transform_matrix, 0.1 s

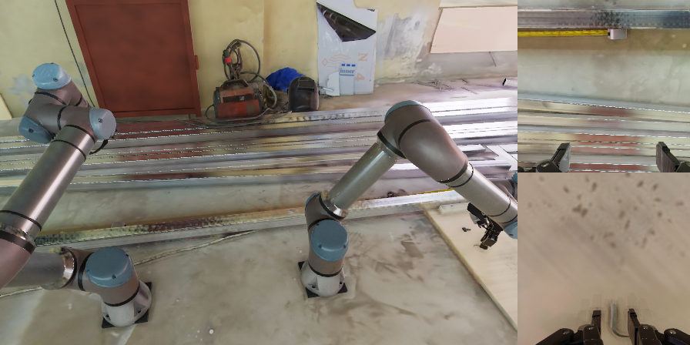R 26 -967 43, 0 1 -100, -71 70 0, 30. L 378 383 420, 48 -2 -88, 1 100 -2, 88. Camera -620 -10 1003, 77 -12 -62, -15 -99 0
right matrix: -0.702 -0.712 0.004 0.026 -0.712 0.702 0.005 -0.967 -0.007 0.001 -1.000 0.043; gripper: 0.030
left matrix: -0.879 0.010 0.477 0.378 0.000 1.000 -0.022 0.383 -0.477 -0.019 -0.879 0.420; gripper: 0.088

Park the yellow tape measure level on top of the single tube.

right matrix: -0.702 -0.712 0.004 0.026 -0.712 0.702 0.003 -0.968 -0.005 -0.001 -1.000 0.094; gripper: 0.029
